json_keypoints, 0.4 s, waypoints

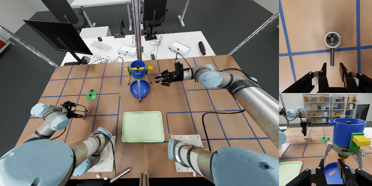R 512 -128 309, 7 94 -34, 100 -8 0, 32. L 291 576 85, 0 1 -100, -10 -100 -1, 31. Camera 182 -19 813, 41 4 -91, -2 -100 -5
{"right": {"points": [503.3, -240.4, 349.7, 486.0, -125.9, 308.6, 538.1, -130.0, 308.7]}, "left": {"points": [291.3, 575.3, 205.3, 288.9, 550.8, 85.1, 293.8, 601.6, 85.5]}}

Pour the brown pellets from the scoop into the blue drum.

{"right": {"points": [503.0, -240.3, 349.4, 486.2, -125.8, 308.4, 537.6, -129.8, 308.6]}, "left": {"points": [289.6, 577.9, 202.6, 287.0, 552.6, 82.5, 291.9, 603.7, 82.6]}}
